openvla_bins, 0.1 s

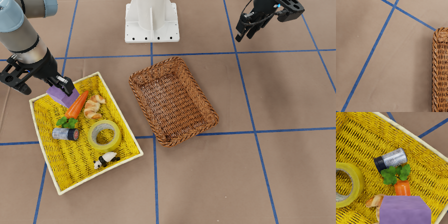R -347 -73 705, -2 42 91, -89 -43 18, 57. L 267 -262 755, -23 51 83, -84 33 -44, 56. Camera 803, 3 -43 -90

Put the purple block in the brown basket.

133 126 124 128 129 129 50 128 128 128 128 128 128 161
